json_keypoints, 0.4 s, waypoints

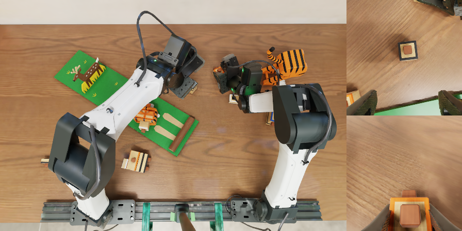R 510 -156 22, 75 43 -50, 50 -87 0, 31. L 407 -6 135, 35 -33 -88, -73 -69 -3, 58. Camera 65 33 784, 33 -1 -95, -1 -100 0
{"right": {"points": [419.7, -208.0, 81.6, 497.1, -134.1, 21.6, 522.4, -178.3, 21.4]}, "left": {"points": [365.1, 33.3, 240.9, 378.4, -33.0, 134.2, 435.3, 20.9, 136.7]}}

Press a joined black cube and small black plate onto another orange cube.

{"right": {"points": [419.6, -208.0, 81.6, 504.7, -147.5, 21.5, 514.6, -164.9, 21.4]}, "left": {"points": [380.9, 8.4, 180.1, 400.9, -59.9, 75.7, 451.7, 1.1, 75.7]}}
